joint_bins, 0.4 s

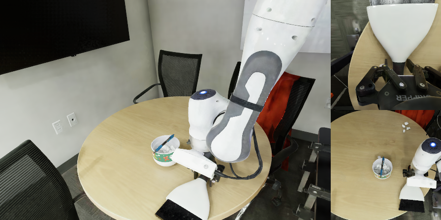R joints 24 41 -6 -125 12 165 98, 510 143 23, 0 0 -100, 100 -4 0, 57. Camera 311 581 587, 53 -69 -48, -82 -57 -10

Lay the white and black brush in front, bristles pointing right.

128 128 128 127 129 129 127 0
